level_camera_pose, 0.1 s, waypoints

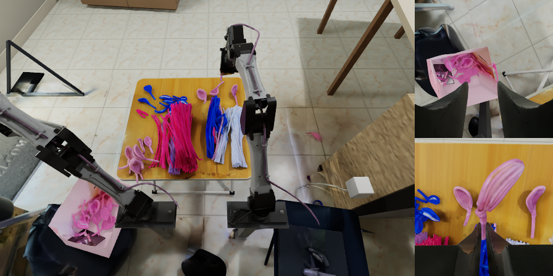R 51 736 760, -27 75 61, 96 26 10, 5. L -646 641 411, -44 86 26, 50 0 86, 35. Camera 914, -2 87 50, 100 2 0
R513684440473575561596526510005 L338660353456586526550500586035

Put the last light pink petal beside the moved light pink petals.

R517697446474577558594535496001 L338660353456586525550500586036
